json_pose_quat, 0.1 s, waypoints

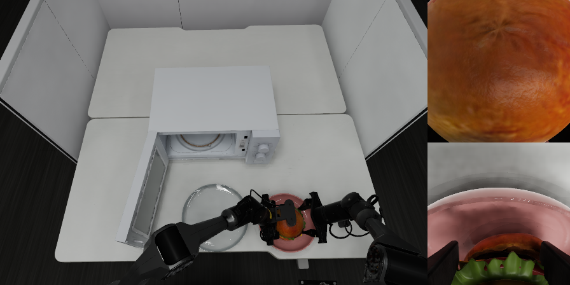R 232 -286 50, 1 43 -90, -100 2 -1, 73. L 228 -182 51, -2 -43 -90, -100 2 1, 76. Camera 58 17 995, 46 1 -89, -2 -100 -2
{"right": {"position": [0.232, -0.286, 0.050], "rotation": [0.161, -0.682, 0.696, 0.154], "gripper": 0.073}, "left": {"position": [0.228, -0.182, 0.051], "rotation": [0.159, 0.685, -0.695, 0.150], "gripper": 0.076}}

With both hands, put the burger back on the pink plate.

{"right": {"position": [0.223, -0.271, 0.045], "rotation": [0.167, -0.680, 0.690, 0.181], "gripper": 0.074}, "left": {"position": [0.228, -0.200, 0.057], "rotation": [0.169, 0.678, -0.692, 0.182]}}
